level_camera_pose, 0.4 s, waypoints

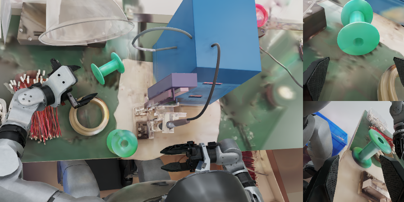R 278 772 -34, -96 24 -11, -24 -58 78, 49. L 72 808 172, 81 39 43, 53 -17 -83, 82. Camera 852, 29 94 15, 95 -30 0
R570693241404524489476442578049 L518702293581539543553483417082

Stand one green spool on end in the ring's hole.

R570693241404524489476442578050 L517701295581537546555482418082
